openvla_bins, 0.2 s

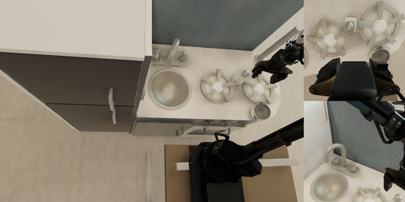R 351 -78 643, -15 37 92, 96 29 4, 56. Camera 700, 13 -30 -95

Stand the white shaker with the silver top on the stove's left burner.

131 113 153 138 136 137 255
